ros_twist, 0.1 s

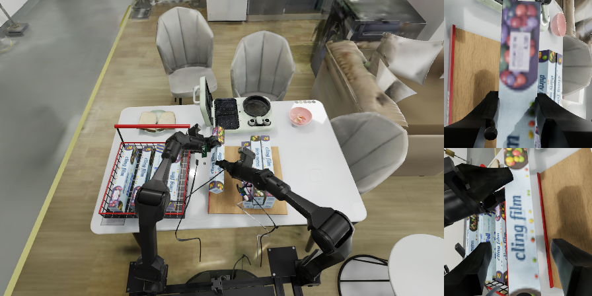R 360 7 220, 57 56 -60, -5 -71 -70, 68. L 484 52 191, 31 -67 -67, -4 -72 70, 36. Camera -118 30 1055, 57 -1 -82, -4 -100 -1

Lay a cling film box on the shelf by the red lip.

right_twist: {linear: {x: 0.000, y: 0.000, z: 0.000}, angular: {x: 0.00, y: 0.00, z: 0.00}}
right_gripper: {position: 0.068}
left_twist: {linear: {x: 0.000, y: 0.000, z: 0.000}, angular: {x: 0.00, y: 0.00, z: 0.00}}
left_gripper: {position: 0.022}
